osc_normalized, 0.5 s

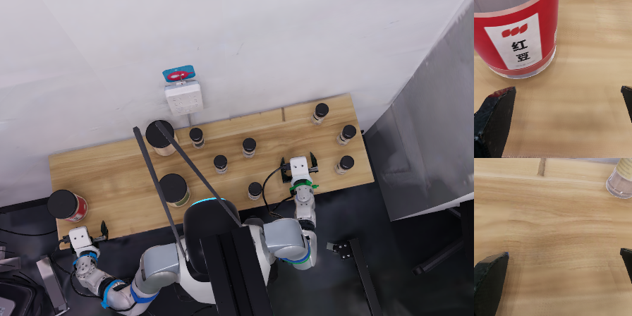R 245 -278 34, 87 -13 -48, -6 -99 15, 80. L 163 384 53, 82 0 -57, 2 -100 3, 76. Camera -51 -25 1507, 22 -5 -97, -21 -98 0

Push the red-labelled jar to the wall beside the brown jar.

[0.000, 0.000, 0.000, 0.000, 0.000, 0.000, -1.00, 0.045, 0.160, 0.016, 0.015, -0.004, 0.069, -0.87]
